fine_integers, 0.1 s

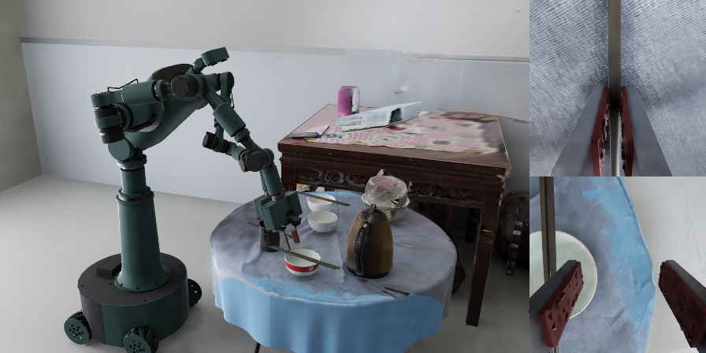R 606 -350 158, 34 -9 -94, -27 -96 0, 45. L 431 1 14, 19 -5 -98, -29 -96 -1, 6. Camera 1004 -1677 880, -32 88 -34, 94 34 0
60555,-35008,15751,30178,-4152,5515,4528,43148,135,1367,30679,-4632,3061,592

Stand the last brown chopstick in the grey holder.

60482,-34787,15666,30162,-4036,5516,4538,43270,-198,3665,30465,-4737,3778,0
